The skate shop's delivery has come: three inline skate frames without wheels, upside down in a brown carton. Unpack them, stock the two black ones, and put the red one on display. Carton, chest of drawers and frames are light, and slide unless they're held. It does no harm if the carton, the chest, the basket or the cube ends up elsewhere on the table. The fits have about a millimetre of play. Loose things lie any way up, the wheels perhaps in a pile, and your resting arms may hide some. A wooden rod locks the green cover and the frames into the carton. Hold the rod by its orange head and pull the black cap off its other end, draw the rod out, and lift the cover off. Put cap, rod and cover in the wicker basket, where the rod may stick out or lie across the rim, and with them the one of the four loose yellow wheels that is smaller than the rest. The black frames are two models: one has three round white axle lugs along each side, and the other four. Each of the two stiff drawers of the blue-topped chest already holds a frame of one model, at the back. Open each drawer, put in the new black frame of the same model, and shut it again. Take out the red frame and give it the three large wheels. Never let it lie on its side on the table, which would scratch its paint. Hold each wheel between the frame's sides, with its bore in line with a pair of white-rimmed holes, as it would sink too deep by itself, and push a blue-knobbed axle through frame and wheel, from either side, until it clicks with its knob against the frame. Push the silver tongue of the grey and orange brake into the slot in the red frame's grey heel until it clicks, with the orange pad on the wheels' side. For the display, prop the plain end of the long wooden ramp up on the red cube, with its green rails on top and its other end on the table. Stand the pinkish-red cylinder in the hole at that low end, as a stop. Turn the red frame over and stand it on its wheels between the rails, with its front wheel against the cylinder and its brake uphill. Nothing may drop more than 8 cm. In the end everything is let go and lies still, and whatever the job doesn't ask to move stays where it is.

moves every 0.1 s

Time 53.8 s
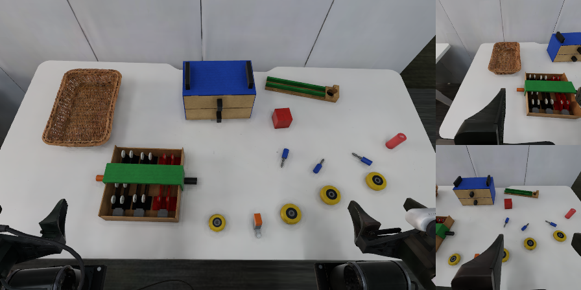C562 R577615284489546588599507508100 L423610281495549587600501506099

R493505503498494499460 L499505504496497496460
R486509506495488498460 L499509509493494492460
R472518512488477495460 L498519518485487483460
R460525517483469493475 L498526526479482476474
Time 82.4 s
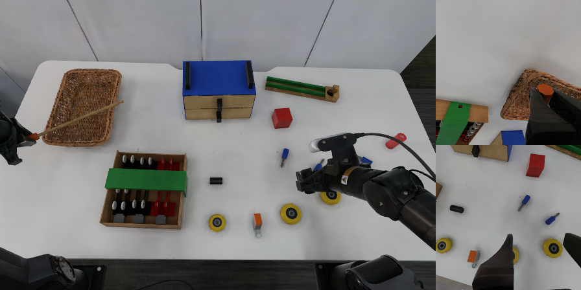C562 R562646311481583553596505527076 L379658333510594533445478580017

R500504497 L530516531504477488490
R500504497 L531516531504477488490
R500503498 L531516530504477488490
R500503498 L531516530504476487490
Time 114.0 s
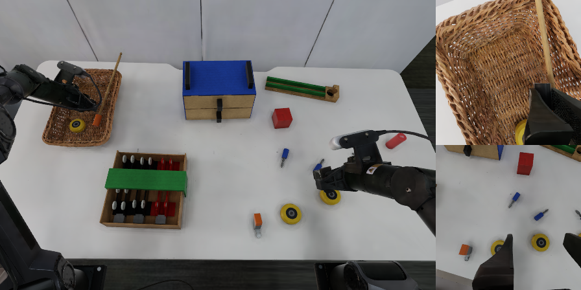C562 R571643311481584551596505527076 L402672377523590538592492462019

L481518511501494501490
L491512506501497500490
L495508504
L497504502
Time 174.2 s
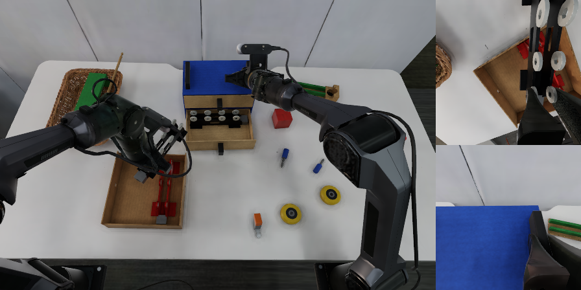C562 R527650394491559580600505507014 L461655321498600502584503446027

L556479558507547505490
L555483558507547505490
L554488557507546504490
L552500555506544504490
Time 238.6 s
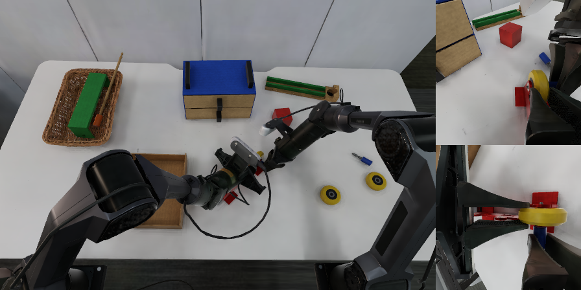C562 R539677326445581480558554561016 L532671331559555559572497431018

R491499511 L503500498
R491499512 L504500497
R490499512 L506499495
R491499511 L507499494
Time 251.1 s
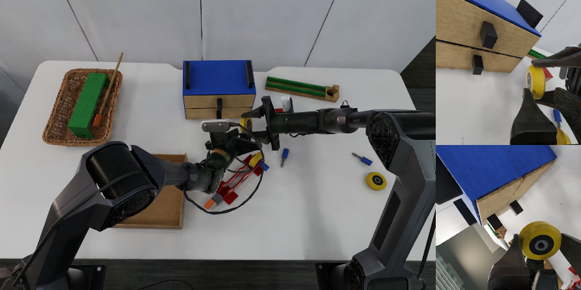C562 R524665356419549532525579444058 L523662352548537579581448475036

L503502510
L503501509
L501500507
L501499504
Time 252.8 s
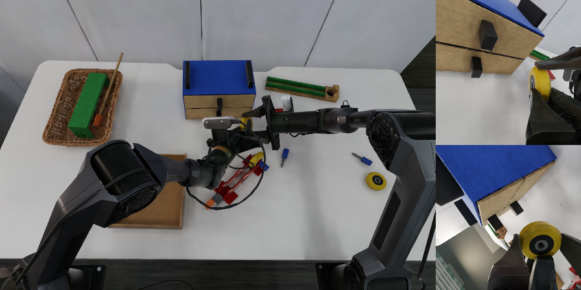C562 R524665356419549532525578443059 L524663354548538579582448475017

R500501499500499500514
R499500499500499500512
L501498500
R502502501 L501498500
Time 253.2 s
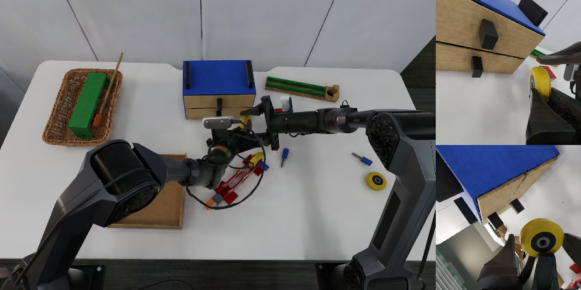C562 R523664355418549531525579444071 L523663354548539579582448475017

R502502501 L501498500
R502501501
R507498499 L498493491502504504490
R513495498 L496488481502508509490
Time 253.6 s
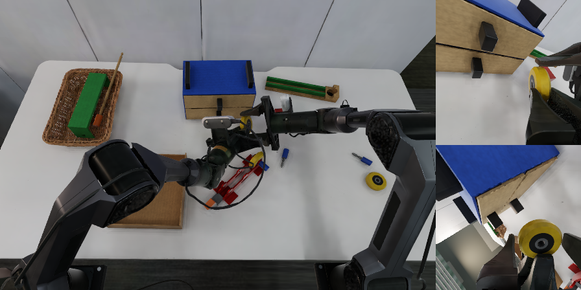C562 R523664355418549531526579444071 L523661353548539578583450474017

R519491495 L492482459503518520490
R524488492 L491480441503525529490
R530494489502499496493 L491496428503531535490
R533500488505496492493 L491513424504533537490
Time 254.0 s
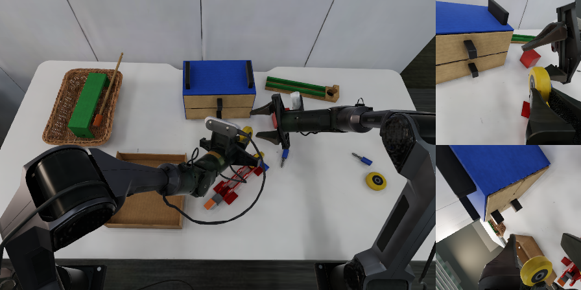C562 R531661354419550532528580447067 L521654336555551566583476450017

R549508485512489483500 L490524437502527531490
R564512482518483475500 L491525450501520525490
R577515480521477469500 L493517471500511514490
R582517479522475466500 L496509485499505507490
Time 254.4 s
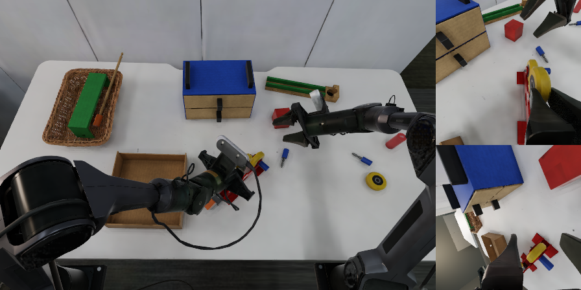C562 R548663350426561528552579468065 L520659322554563556573497432017

R584517480520472465500 L497505492498501503490
R584515482519470465500 L498504494
R585514482516468465500 L499504494
R585514483514466465500 L499504494
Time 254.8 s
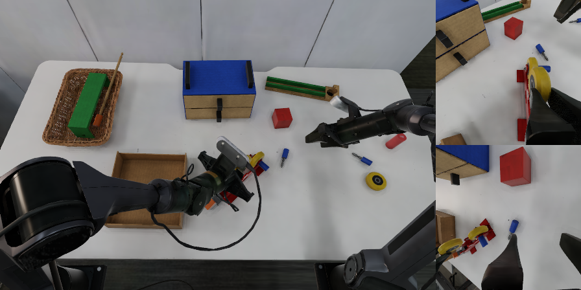C562 R579669343446582520584553513065 L520660321553565555573498432017

R586513483510464465500 L499504495
R586512483507463465500 L499503497
R586512483504462467500 L499502499
R585512483501462469500
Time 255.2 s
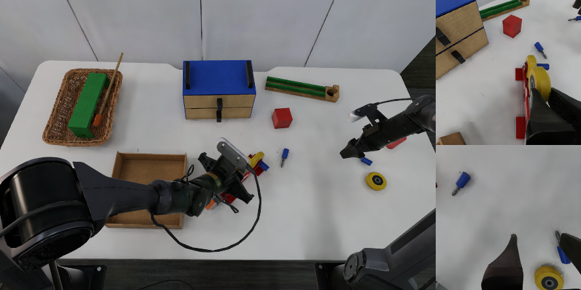C562 R607672338472596510582518554065 L520660321553565554573498431017

R569511486498469475500
R553510488497476481500
R531508494498486489500
R516505498499494495500
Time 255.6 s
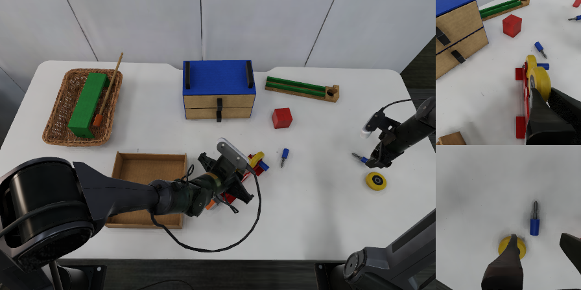C562 R622674335489599502567506574065 L520660320553566554573498431017

R507504500
R504503501
R503504501
R503504501
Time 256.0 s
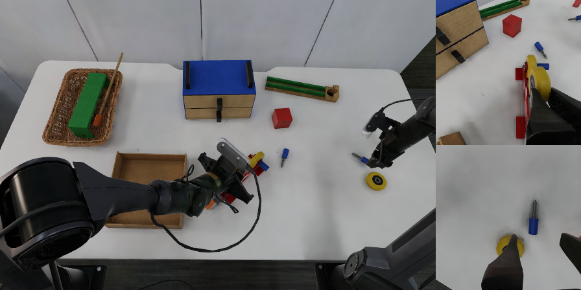C562 R623674335489599502567506574065 L520660320553566554573498431017

R503503500
R502502500
hold
hold
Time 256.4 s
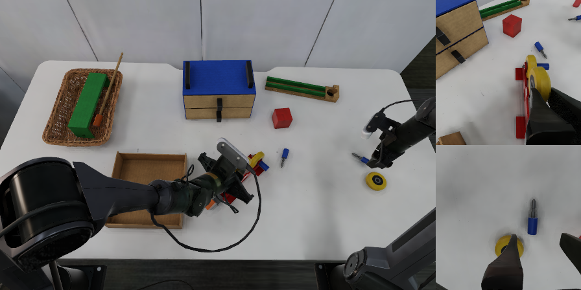C562 R623675335490599503567505574065 L520660320553566554573498431017

hold
hold
R500503499500500500468 L501502499500501500490
R501505499500500500468 L501505499500502500490
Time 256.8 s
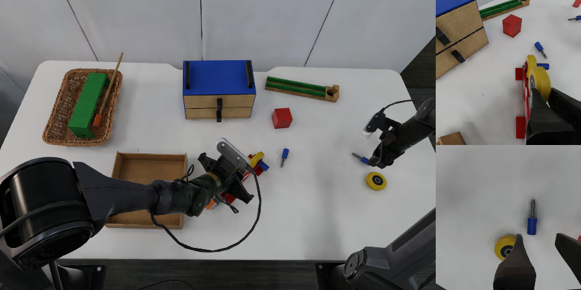C562 R623675335490599503567504574043 L520660320553566554573497431017

R501511499500501500482 L502510499500503500490
R501516498 L502514499501503500490
R499520498500502501500 L502517499
R499520498 L501516501
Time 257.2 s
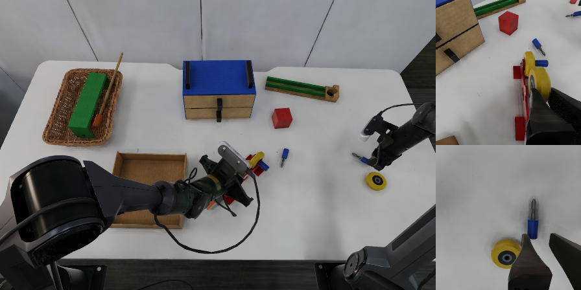C562 R624680336491599503568504573034 L521664320555565552571498429017

R498516498 L500514501
R498511499 L500513501
R497508499 L501510501
R497506499 L501510502
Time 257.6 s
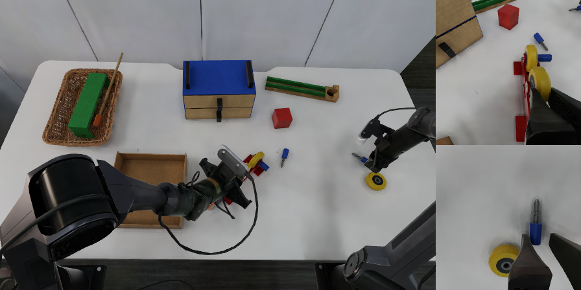C562 R625683336491600504568504573034 L520668319554566552571498429017

R497505498 L500510502
R496505498 L500508502
R496503498 L501507501
R496503498 L501508501
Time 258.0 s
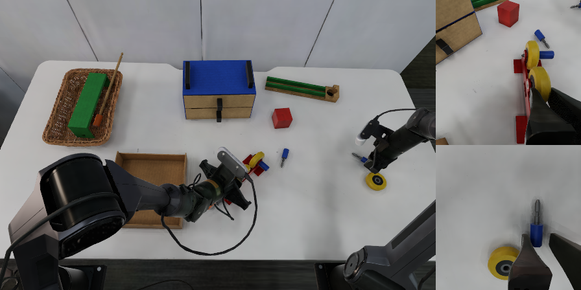C562 R625684336491600504568504573033 L520671319554566552571498429018

R496502498 L501507501
R496502498 L501504502
R496502498 L501502502
R496502498499500501467
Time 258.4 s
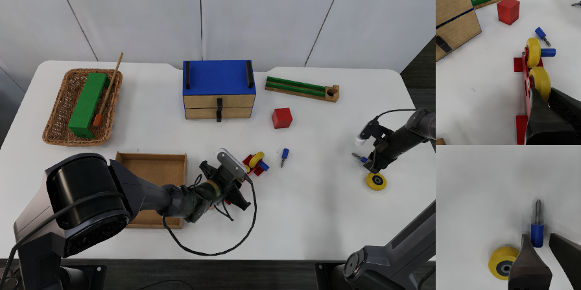C562 R625684335491600503568504573026 L520672319554566552571498429018

R497501499500500501467
R498501499500500501483
R498501499500500500485
R498501499500500500485
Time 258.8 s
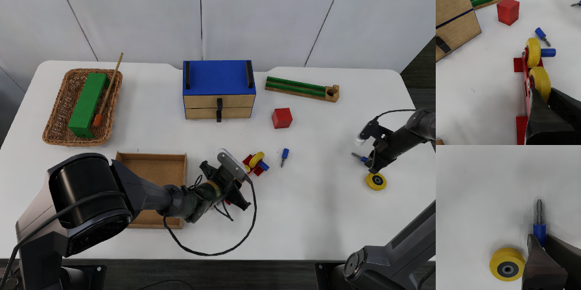C562 R624684335490599504568504573016 L521672320554565552570498429018

R499500499500500500485
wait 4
R499495499
R499489499
R500481500
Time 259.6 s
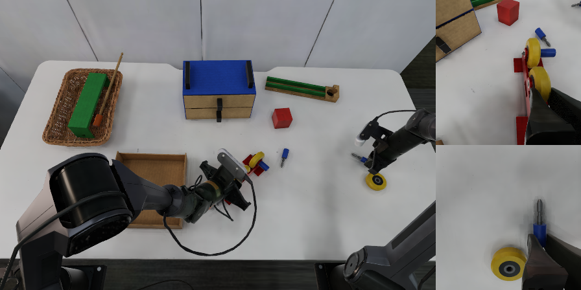C562 R624684335490599503568504573016 L521672320555565553570498429018

R501473501
R491476499499500502490
R481481498498501503490
R458485492496502507490
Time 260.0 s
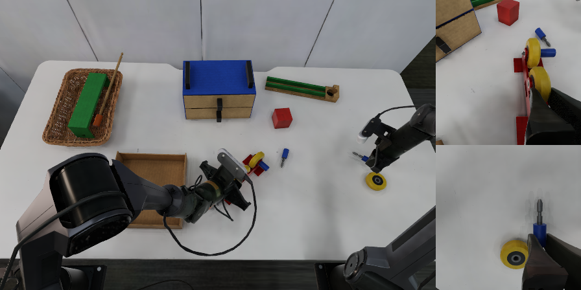C562 R620678333487599501569508572016 L521672320555565553570498429018

R437486485493502511490
R424487480491502514490
R421486479491503515490
R421486479491504515490
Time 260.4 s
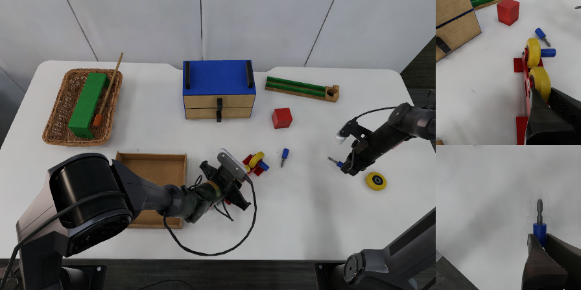C562 R595675325473596491568526569016 L521672320555565553570498429018

R421486479491504514490
R421486480491503514490
R420485479491503515490
R421490479491503515490
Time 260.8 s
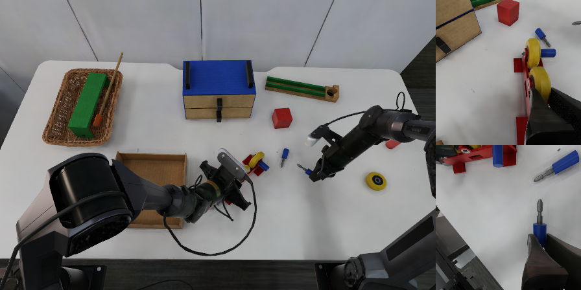C562 R569672316458589481565544562016 L521672320555565553570498429018

R421495479491504515490
R423505481491504515490
R424513482491503514490
R440515488494503511490
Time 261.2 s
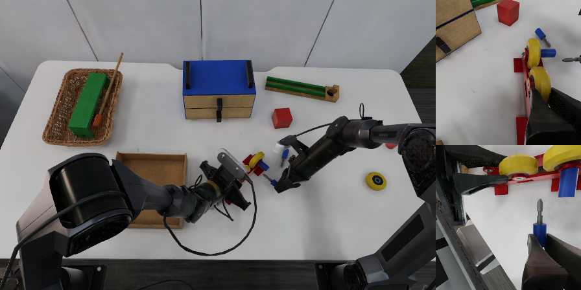C562 R544674308444578473559561554016 L521672320555565553570498429018

R454513492496502509490
R475506498499501505490
R488502501
R496500502
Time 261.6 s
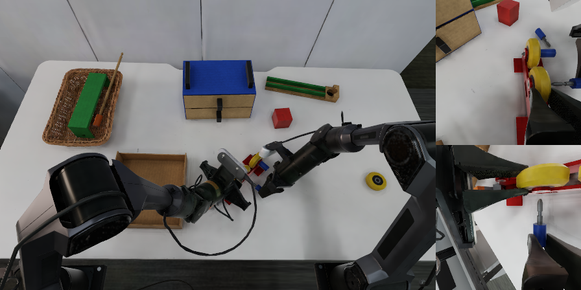C562 R535677306440575472557565550016 L521672320555565553570498429018

R498500502
R498499502
R498499502
R498499502
R499499502
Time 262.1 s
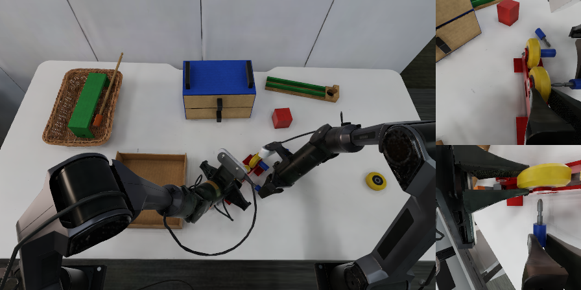C562 R535677305440575472556565551016 L521672320555565553570498429018

R499499502
R499499502
R499499502
hold
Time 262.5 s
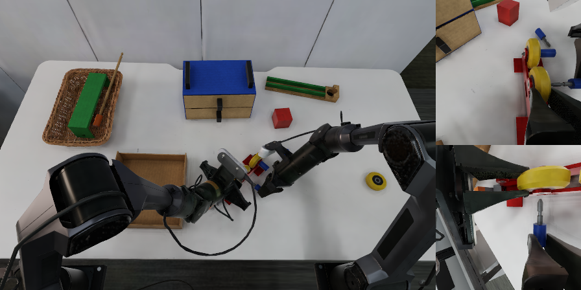C562 R535677306440575472556565552016 L521672320555565553570498429018

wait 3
R499500500
R498499501500501501490
R497499502500502501490
R497499502
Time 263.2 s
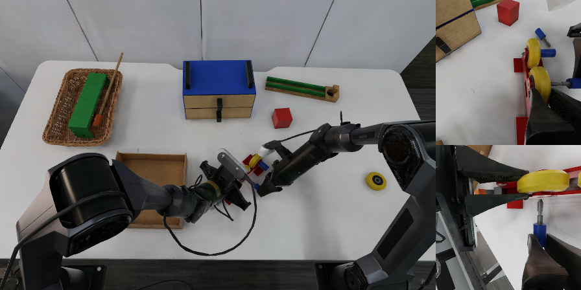C562 R534677307439574473556565551016 L521672320555565553570498429018

R497499502
R497500503
R497500503
R497500504
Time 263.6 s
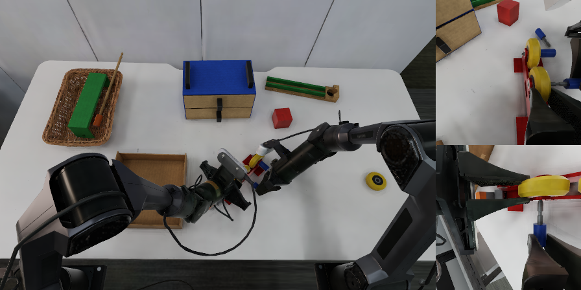C562 R533677307439574473556565551016 L521672320555565553570498429018

R497500502
R498500501
hold
hold
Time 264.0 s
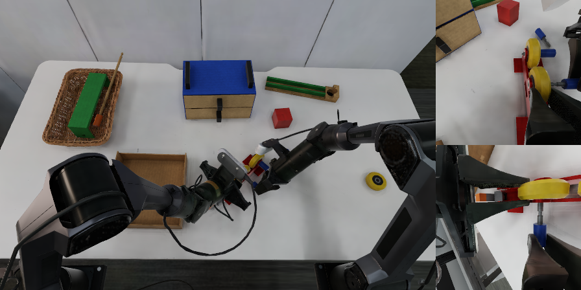C562 R533677308439574473556565551016 L521672320555565553570498429018

hold
hold
R499499502500501500490 L499499500
R498499503 L499499500500501499490
R495499505
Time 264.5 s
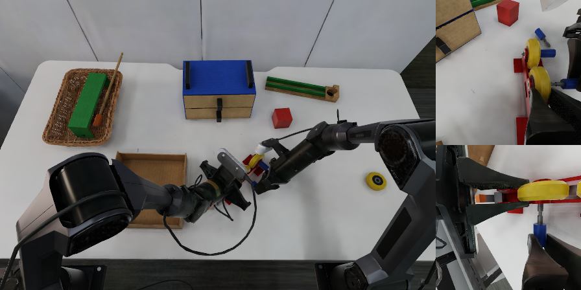C562 R532677308439574473557565551016 L521672320555565552570498429018

R492499507501501501490
R490499510 L498500499
R489499512 L499499498
R488499513 L502499496
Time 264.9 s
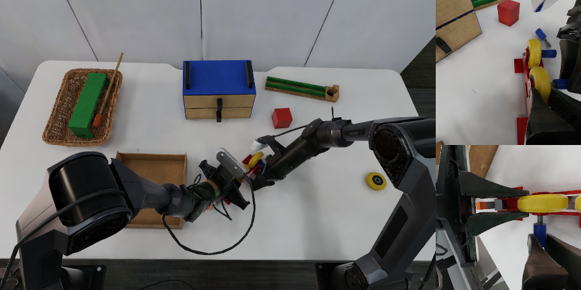C562 R529677311438574474557565551016 L520672320555565552570498429018

R488498513 L504499494
R489499512 L506499493
R491499511 L506499493
R493499509 L507499492
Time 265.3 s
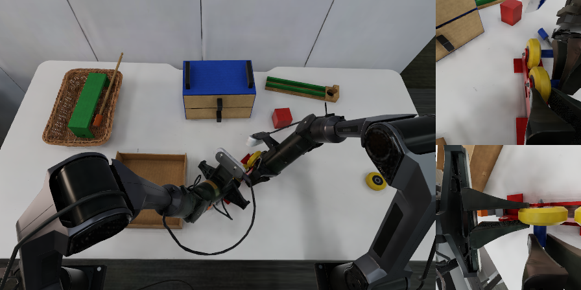C562 R526677313438573472556566550016 L520672320554565554572497431018

R495499508 L509498491
R495499508 L510498490500503500490
R497499506 L508498491500504500490
R500499503 L507498493500504500490
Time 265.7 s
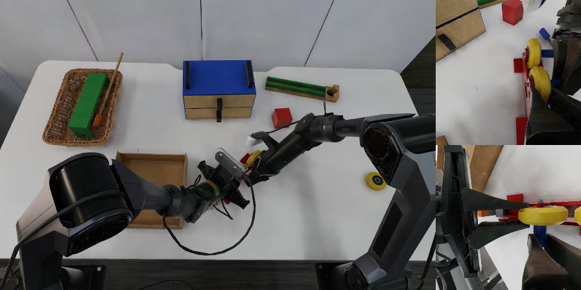C562 R526677313438573472556566550016 L519672321553565554573497431018

R501499501 L506498495500504500490
R503499500 L504498496500504500490
R505499498 L503498497500503500490
R505499497 L503498498
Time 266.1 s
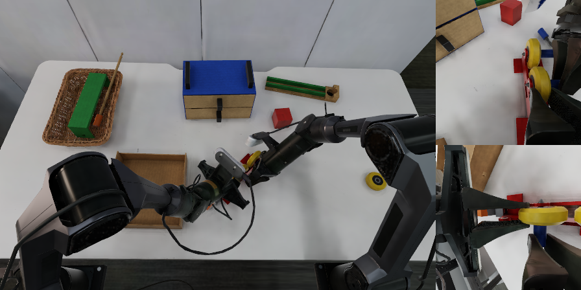C562 R526677313438574473556566550016 L520672320554565553571498430018

R505499498 L502498498
R504499499 L502498498
R504499499 L501498499
R503499499 L501499499
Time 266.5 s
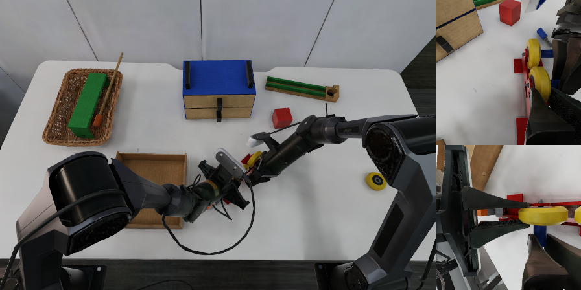C562 R527677313438574474556566550016 L520672320555565553571498429018

R503499499 L501499499
R503499499
hold
hold
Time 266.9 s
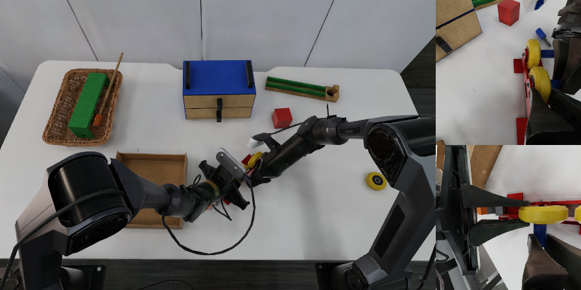C562 R527677312438574474556565551016 L520672320555565552570498429018

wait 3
R499500502 L501499499
R497500504 L502499498
R494500507 L504500496
R491499510 L507500493
R491499512 L508500492
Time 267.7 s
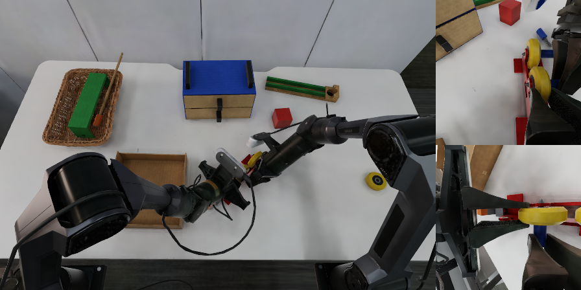C562 R527677313438574473556565551016 L520672320554565553572497430018

R491500512 L509499490
R492500510 L509499491
R494500509 L509500491501503500490
R496500507 L508500492501504500490
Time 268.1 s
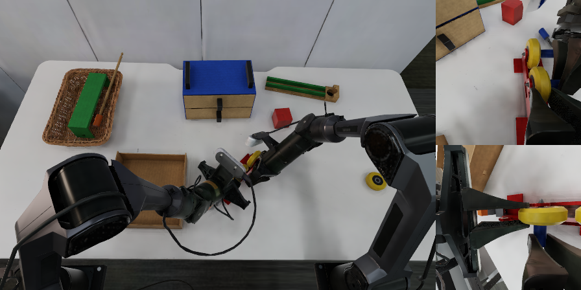C562 R526677313438574472556566551016 L520672320553565554573497432018

R498500505 L506499494501504500490
R500500503 L504499496501504500490
R500500502 L504500496501504500490
R501500501 L503499498501503500490
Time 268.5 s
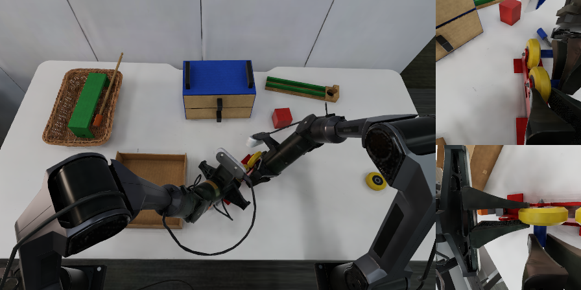C562 R527677313438574473556566551016 L520672320554565553571497430018

R502500500 L500500500
hold
hold
hold
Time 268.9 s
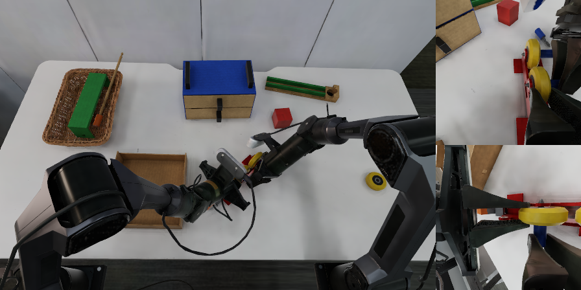C562 R527677312438574473556565551016 L520672320555565552570498429018

hold
hold
hold
hold
hold
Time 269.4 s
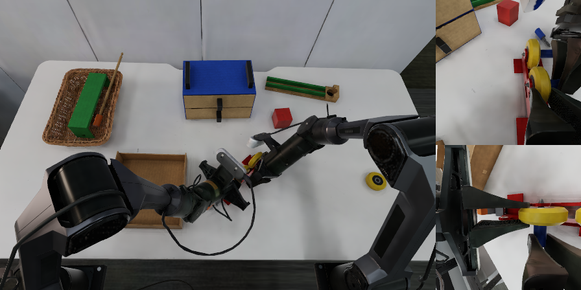C562 R527677312438574474556565551016 L520672320555565552570498429018

R500500501500500500514
R500500501500500500513
R500500501500500500510
hold
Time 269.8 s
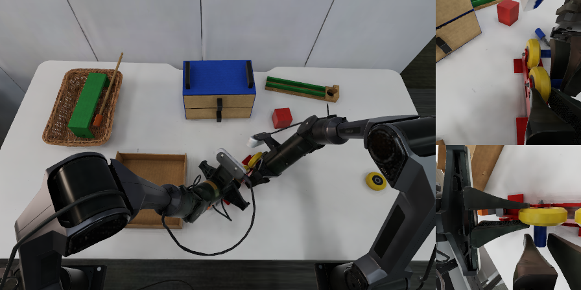C562 R527676313438574474556565551028 L520672320555565552570498429018

hold
hold
R504496502 L500500500500500500514
R508491504 L500500501500500500507
R512485505 L500500500500500500509
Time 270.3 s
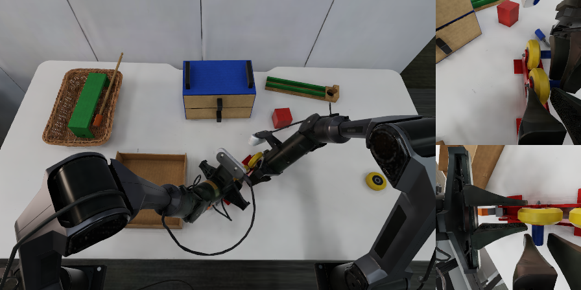C562 R528675314437574475556565551028 L520672320555565553570498429027

R515482505
R523487502500500497540 L499499498
R531494500501500494540 L497498497
R551501498502501489534 L491491491
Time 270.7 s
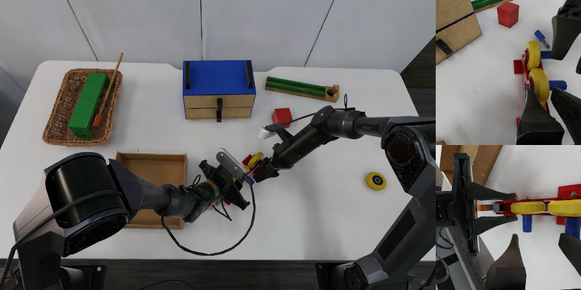C562 R535670317439576477558563552067 L520671320556564553570498429029

R567505496503502486515 L485487486
R581509497504504483506 L487485492498498498508
R585509497505504482500 L492486501497495495508
R583508497505504482500 L500479525494487484500
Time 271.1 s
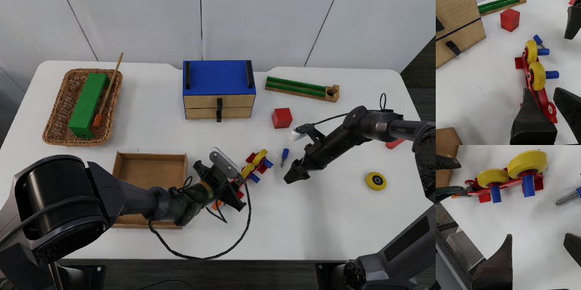C562 R561672318452586484570549552077 L517665318557562554572494431036

R583508497505503482500 L505472546490479474500
R583507497505503482500 L510474565488472465500
R583507497506503482500 L513481573488469461500
R584506499506502482500 L510496561489474467500
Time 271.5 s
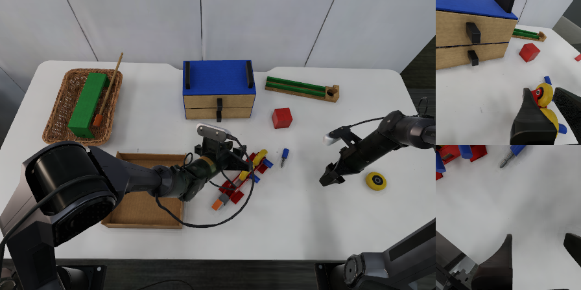C562 R588674318468594492580532550077 L519658339558547566581458458036

R584505501507502482500 L507504547491479474500
R584504502507502482500 L504505526494488485500
R583504502506502482500 L502504511497494493500
R566505501504502486500 L500503504499498498500
